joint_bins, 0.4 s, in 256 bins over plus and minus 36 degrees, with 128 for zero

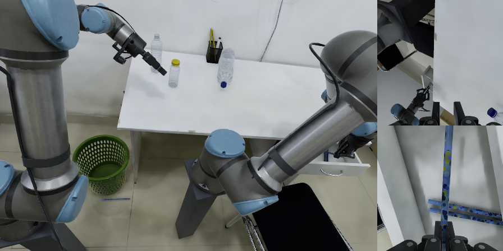R joints -169 -125 -99 -46 88 -138, -19 -948 698, 0 0 -100, 86 -52 0, 7. L joints -108 -113 -95 -88 34 -101, 394 -198 912, -49 -69 -53, 81 -14 -57, 19. Camera -332 0 1478, 58 -29 -76, -28 -95 15

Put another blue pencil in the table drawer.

132 129 117 137 128 185 0 128 128 128 128 128 128 54
